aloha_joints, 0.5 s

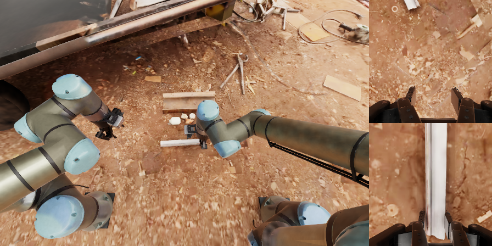R joints 118 -78 127 -138 -91 115, 326 -77 22, -1 -2 -100, 100 7 -1, 31. L joints 52 -111 135 -115 -90 -108, 324 319 143, 0 0 -100, -94 33 0, 56. Camera 70 4 759, 44 1 -90, 2 -100 0
[0.916, -1.942, 2.357, -2.002, -1.571, -1.879, 0.63, 2.068, -1.354, 2.208, -2.409, -1.593, 2.014, 0.35]

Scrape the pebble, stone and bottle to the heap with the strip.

[0.916, -1.942, 2.357, -2.002, -1.571, -1.879, 0.64, 2.103, -1.395, 2.287, -2.448, -1.592, 2.049, 0.55]
